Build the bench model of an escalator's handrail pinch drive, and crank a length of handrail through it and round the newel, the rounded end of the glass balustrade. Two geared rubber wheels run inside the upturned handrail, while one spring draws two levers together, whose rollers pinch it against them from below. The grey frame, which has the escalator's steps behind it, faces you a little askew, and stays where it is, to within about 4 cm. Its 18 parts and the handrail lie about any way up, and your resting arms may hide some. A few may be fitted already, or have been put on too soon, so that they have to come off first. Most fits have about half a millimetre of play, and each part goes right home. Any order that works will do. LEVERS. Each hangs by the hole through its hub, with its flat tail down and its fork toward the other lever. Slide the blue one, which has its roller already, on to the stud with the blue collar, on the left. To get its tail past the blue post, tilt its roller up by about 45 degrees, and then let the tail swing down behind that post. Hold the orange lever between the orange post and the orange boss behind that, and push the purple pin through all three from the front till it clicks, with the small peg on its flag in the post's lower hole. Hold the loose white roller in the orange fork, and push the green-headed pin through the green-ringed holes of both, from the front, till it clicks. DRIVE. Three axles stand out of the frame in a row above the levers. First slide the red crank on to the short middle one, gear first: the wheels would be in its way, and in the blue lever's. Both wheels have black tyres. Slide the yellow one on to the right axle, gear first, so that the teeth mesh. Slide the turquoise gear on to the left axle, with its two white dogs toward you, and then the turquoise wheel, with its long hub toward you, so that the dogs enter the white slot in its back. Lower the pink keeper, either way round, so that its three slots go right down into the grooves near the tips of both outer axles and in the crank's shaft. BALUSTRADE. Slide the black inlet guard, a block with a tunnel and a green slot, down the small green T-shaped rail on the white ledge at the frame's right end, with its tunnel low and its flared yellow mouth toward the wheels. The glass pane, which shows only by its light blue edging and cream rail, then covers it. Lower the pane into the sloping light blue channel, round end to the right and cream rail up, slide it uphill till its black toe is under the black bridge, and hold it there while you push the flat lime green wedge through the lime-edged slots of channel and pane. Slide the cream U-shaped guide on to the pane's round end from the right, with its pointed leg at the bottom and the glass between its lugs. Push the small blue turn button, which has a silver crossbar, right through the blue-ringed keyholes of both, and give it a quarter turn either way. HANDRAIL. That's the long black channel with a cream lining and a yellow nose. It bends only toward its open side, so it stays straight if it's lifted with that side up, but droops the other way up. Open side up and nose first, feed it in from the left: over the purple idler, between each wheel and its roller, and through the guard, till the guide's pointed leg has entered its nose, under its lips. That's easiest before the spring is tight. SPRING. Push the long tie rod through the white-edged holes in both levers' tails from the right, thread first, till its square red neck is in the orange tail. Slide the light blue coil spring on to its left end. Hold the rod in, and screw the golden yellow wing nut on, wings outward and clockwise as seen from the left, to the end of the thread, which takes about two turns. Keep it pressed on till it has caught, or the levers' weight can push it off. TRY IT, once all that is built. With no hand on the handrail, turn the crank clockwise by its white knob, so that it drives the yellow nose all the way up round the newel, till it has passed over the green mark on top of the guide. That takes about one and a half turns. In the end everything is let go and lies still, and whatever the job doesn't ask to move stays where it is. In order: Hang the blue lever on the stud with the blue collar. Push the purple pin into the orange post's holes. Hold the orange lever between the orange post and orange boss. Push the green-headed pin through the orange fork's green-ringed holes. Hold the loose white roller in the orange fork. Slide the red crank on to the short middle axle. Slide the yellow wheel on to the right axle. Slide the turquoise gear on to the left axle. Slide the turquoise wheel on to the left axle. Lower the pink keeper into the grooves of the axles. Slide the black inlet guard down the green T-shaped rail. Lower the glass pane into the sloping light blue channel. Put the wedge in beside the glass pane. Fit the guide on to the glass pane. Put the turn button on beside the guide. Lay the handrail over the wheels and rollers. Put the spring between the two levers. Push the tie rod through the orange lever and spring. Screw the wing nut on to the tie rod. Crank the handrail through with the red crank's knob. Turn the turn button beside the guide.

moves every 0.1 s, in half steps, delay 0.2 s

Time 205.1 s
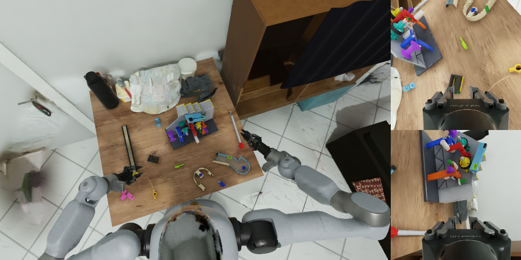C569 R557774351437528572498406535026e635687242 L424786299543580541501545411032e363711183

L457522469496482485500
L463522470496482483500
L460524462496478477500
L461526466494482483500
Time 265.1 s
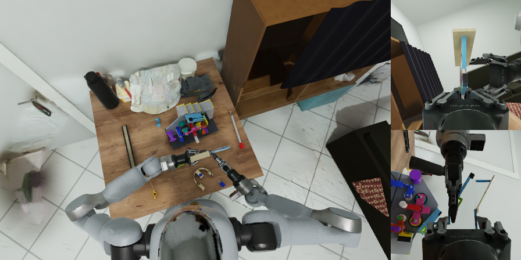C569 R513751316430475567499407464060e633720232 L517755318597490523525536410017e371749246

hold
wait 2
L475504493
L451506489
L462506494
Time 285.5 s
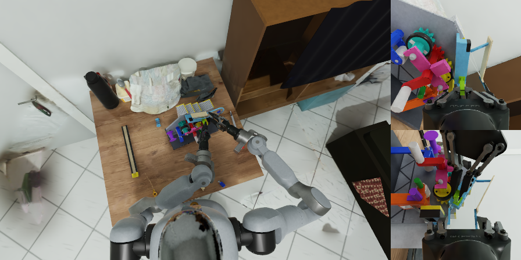C569 R512765372419501559499400500060e620745252 L508768363507522597540410517010e428782246

L495500512
L492500515
L492500515
L493500513
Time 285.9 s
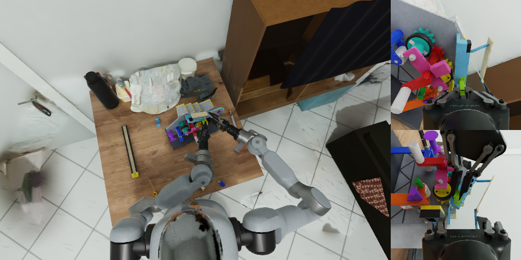C569 R512765372419501559499400501060e620745252 L508768363507522597540410517010e427782246

L495500510
L495500506
L495500506
L495500506
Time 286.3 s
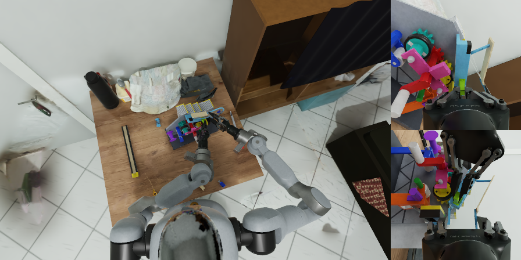C569 R512765372419501559499400500060e620745252 L507768365507522597540410517009e427782247

L495500506
L498500504
L498500504
L496500504
L496500504
L498500504
L498500504
L496500504
L496500504500500502515
L498500504500500502515
L498500504500500502513
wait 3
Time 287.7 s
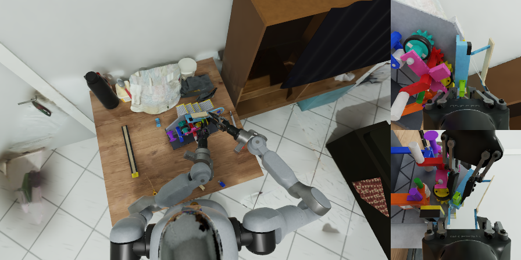C569 R512765372419501559499400500060e620745252 L507768365507522597541410517023e427782247

hold
L501496486
L501494472500500498500
L502490448
L499486436
Re500500498 L503488456e494504477
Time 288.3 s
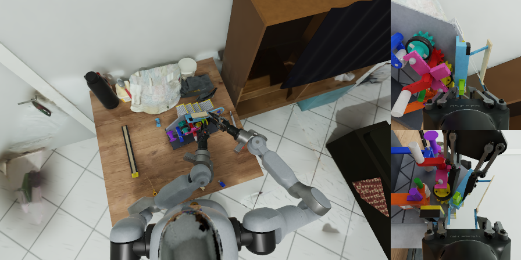C569 R512765372419501559499400500060e620745252 L506767362507522597541410517023e427782245

L503492470e498502484
L500496484
L503500490
R500500500500500500514
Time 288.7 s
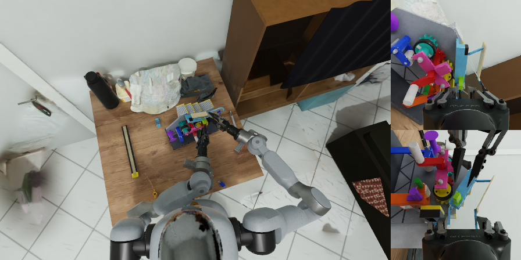C569 R512765372419501558499400500060e620745252 L506766354507522597540410517023e425783241

R500500500500500500510
R500500500500500500509
hold
hold
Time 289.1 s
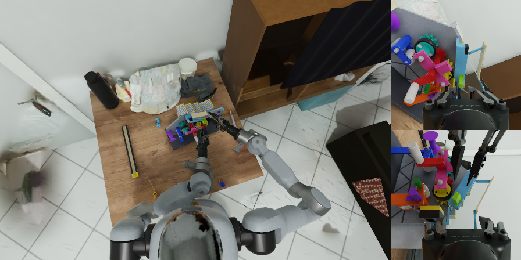C569 R512764371419501558499400500068e620745252 L506766353507522597540410517023e425783240

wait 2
R511502493
R520502486
R528500481
R526498481
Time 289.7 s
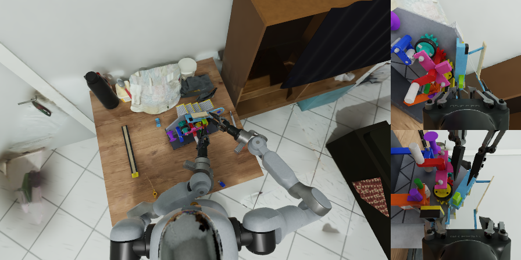C569 R513765371419501558500400500069e620745251 L506766353507522597540410517023e425783240

R524500482
R518500486
R515500490
R513498491 Le505502488
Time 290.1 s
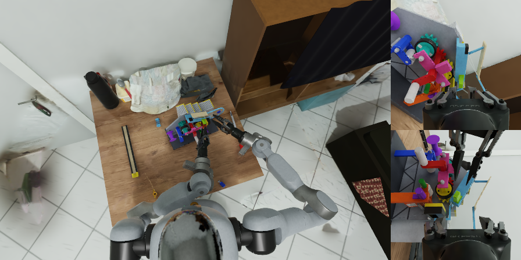C569 R518765367419501559499400500069e624741248 L506766353507522597540410517023e425783240

R511498491 Le505502488
R511498491
R511500491
R509500493
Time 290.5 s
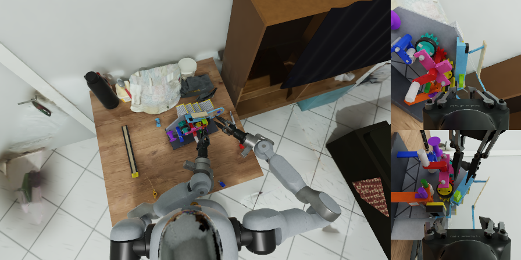C569 R520765366419501558499400500069e625739247 L507766353507522597540410517023e426783239

R504500496
hold
hold
hold
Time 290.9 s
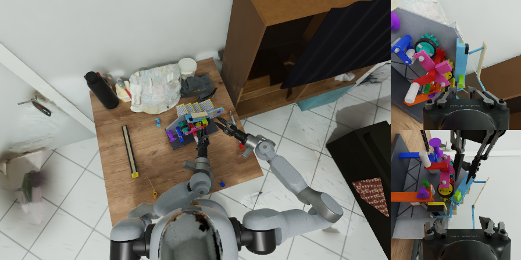C569 R521765365419501558499400500069e625738245 L506766353507522597540410517023e426783239

hold
Re490522485
Re479548472
Re469560467
Re465562466
R504500500e460566464
R506502499e457562465
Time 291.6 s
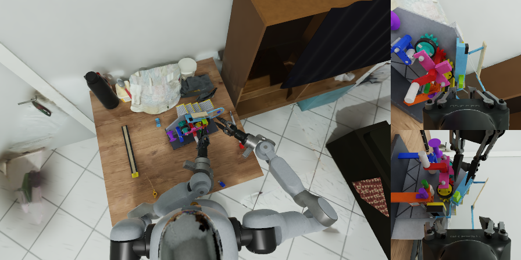C569 R521764364419501558499400500069e622745242 L506766353507522597540410517023e426783239

R508504499
R508506499
R508506501
R506504501
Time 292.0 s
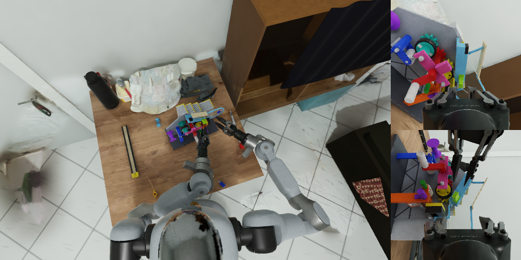C569 R521764364419500558500400500069e618752238 L506766353507522597540410517023e426783239

R504502500
hold
hold
hold
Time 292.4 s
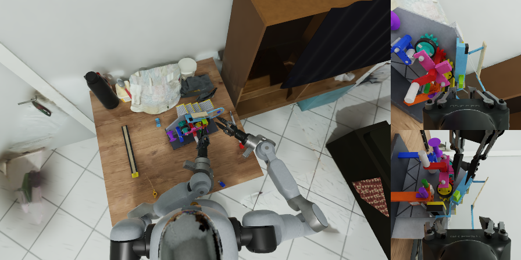C569 R522764365419501558499400500069e617753237 L506766353507522597540410517023e426783239

hold
hold
R489474493498496496460 L498486496502510502500
R479446486497492494460 L497472494501522506500
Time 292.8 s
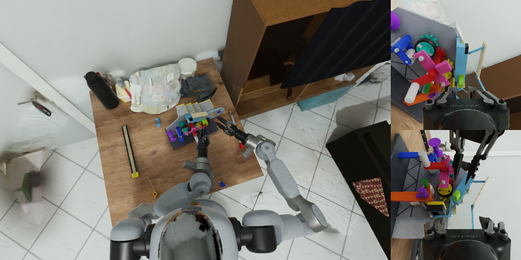C569 R522764365419501558499400500069e617753237 L506766353507522597540410517023e425783239

R477426486501490492460 L492462495501524506500
R472436483498482484478e534444540 L478452496503528508500
R466444478494474477490e534434556 L465450492503534510500
R470452479495474475500 L440448496505532511500
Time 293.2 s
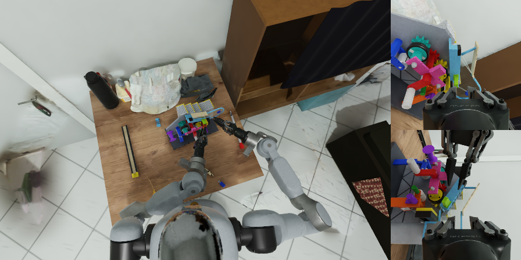C569 R518756362416507553494400504025e620748240 L506762352521523595546412511023e415780241

R472464479495478475500 L436448495507530511500
R480476484496484481500 L448464496505520509500
R481476486498486486500 L446470498505516507500e426452476
R482486484496484483500e506466541 L440480496503520508500e419440463
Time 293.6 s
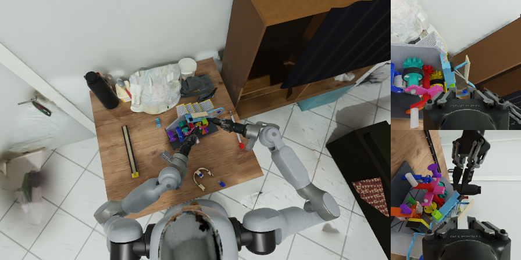C569 R512748357411524538477403506019e624739251 L496754351540524589554416498023e391769241

R480482484496484481500e503464547 L424480500503518510500
R491488493499492488500 L452484501501510506500
R489488491499492488500 L452490499501508506500
R484494480496486483500 L442494494501512506500
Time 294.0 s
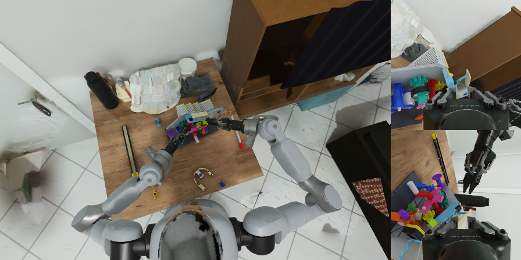C569 R508745354410535528466406507019e624734259 L485749350550524583557419489023e375756235

R478484480496484481500 L421492502505512511500
R487490491497492488500e497478532 L449498503501508506500
R487490491497492488500e497476532 L447502502501504506500e469448469
R486498480496490481500 L438504495501508506500e464428458
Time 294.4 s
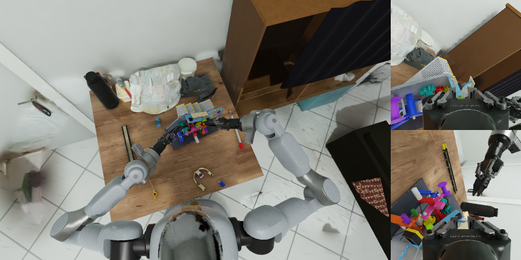C569 R505744350413545519455411506019e623732265 L474747349556525579560422482023e364742228

R480492480498486480500 L420506499503506508500
R485492486499490488500 L445506504501502506500
R485494486497492488500 L448510500501502506500
R486502478496492479500 L438510495502504504500
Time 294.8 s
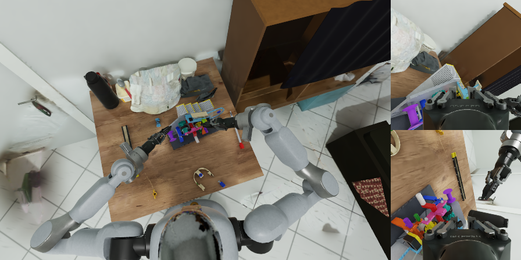C569 R502744347418556512444417504019e621728273 L463747348559526577562425478023e357726222

R479498474496490477500 L419514501501504508500
R484494482499492488500 L447512502501502506500
R486498482499492488500 L450520501501502508500e512574441
R486508476498492480500 L439526491502500504500e522668392
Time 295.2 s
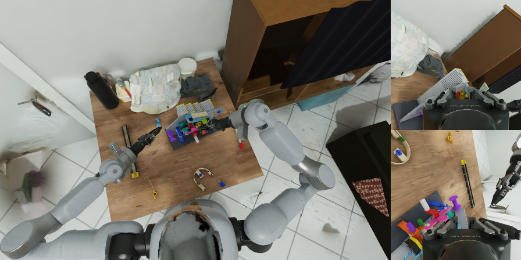C569 R500744342425566506434425503019e617725280 L451748348560526575563427474023e352701221

R479504472498492478500 L416524495503500506500e530692372
R486500480499494486500e491460527 L426522496e531694381
R488504481499494486500e493452525 L416530495504498504500e538710371
R491512475498494478500 L410538492506498505500e544722366
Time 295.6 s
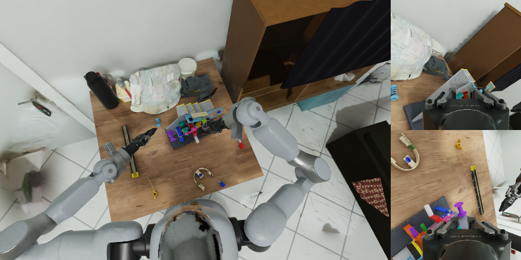C569 R497745338434575501425434500019e613722287 L444750347560527575565429473023e352693220

R483512468499492476500 L403546490505496507500e551728365
R486504478499494486500e487454527 L422538492504496504500e549724377
R488510479500496484500e489444523 L427546490504494502500e555724379
R493518475501498476500 L429554486506494503500e558718386
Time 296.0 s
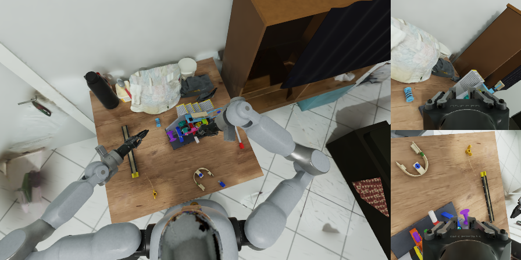C569 R494747333445583498417444498019e609715293 L433755346559527576568432471023e353697213

R484520464499494474500 L429566486506494501500e559706396
R489510475499494486500e482454522 L462556494506496497500e552676431
R490514477501496486500e484444518 L488566495505500492500e540628466
R497524474503498476500 L489566491503498494500e521558488
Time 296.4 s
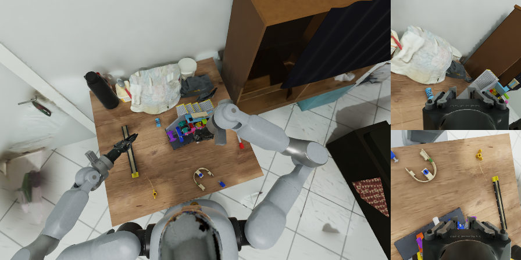C569 R491750327457590495410457495019e604706300 L418763343554528579572437472023e357713199

R488530461501496472500 L467568486502494500500
R491518475502496484500e472450519 L479544490
R491526471502496482500e468440519 L490520497
R496540463503498472500
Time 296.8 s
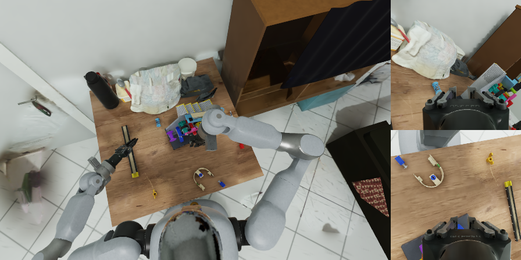C569 R490755322470595496405470494019e598698305 L416774341554525580571436471023e361726195

R493540457503496474500
R494544459502498480500e447454523
R496552459504500480500e444446520
R501558456505498476500
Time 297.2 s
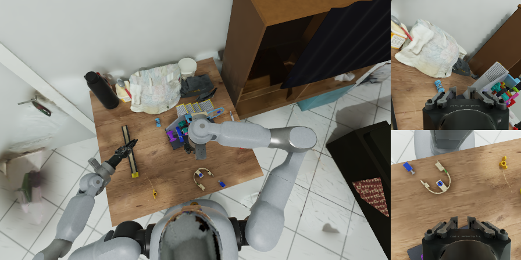C569 R488763314486599497401486493019e588689310 L415775341554525580571436472023e362726194

R499538470502498484500
R501540472501498492500e465468506
R503554468501500494500e467466505
R508564461501500490500
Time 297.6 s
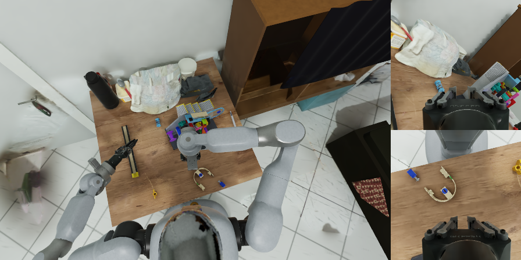C569 R488771308497600499400497492019e579684313 L415775341554525580571436472023e362726195

R505542474501500494500
R505544474e479488504
R507556475e481494504
R515564469
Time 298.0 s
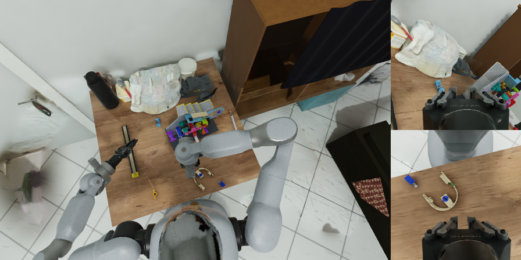C569 R488781302500600500400500492019e573682315 L415775341554525580571436472023e362726195

R509546475
R508538481
R505536487
R509536487
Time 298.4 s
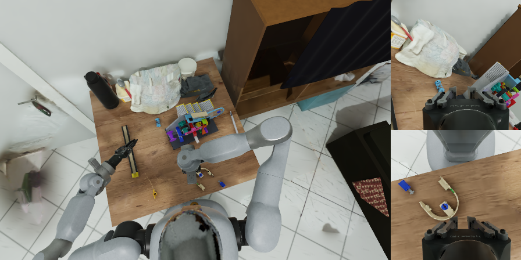C569 R490791298501600500400501492019e571683316 L415775341554525580571436472023e362726195

R507530489
R505524492
R503520492
R503516494
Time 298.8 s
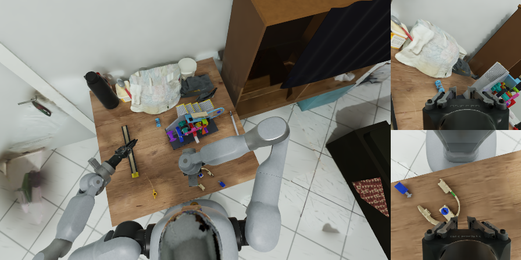C569 R491798296501600500400501492019e570686317 L415775341554525580571436472023e362726195

R503514494
R503512494
R503512494
R502512496
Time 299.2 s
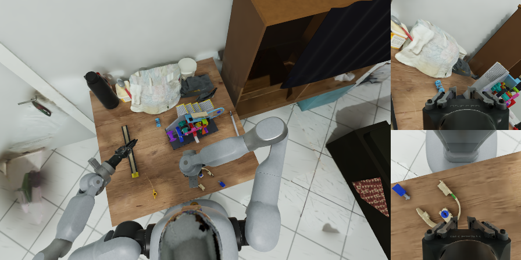C569 R491800295501600500400501492019e569688317 L415775341554525580571436472023e362726195

R502508498
R502504498e504512500
Re504510500
hold
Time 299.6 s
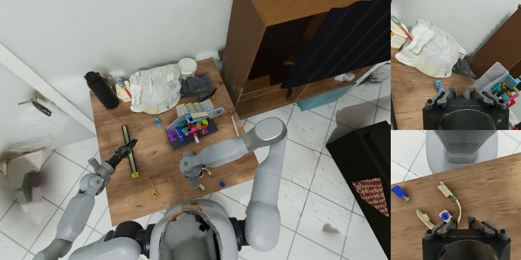C569 R492802294501600500400501492019e569689317 L415775341554525580571436472023e362726195

hold
hold
R502518502
R504532502
R506536501500500502500
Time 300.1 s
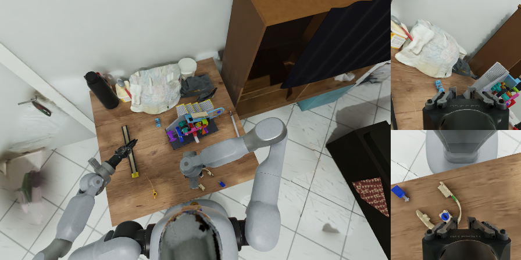C569 R491803294500600500400500492019e570690317 L415775341554525580571436472023e362726195

R502522500e510526499
R504518500e508526499
R500518498
R500518500
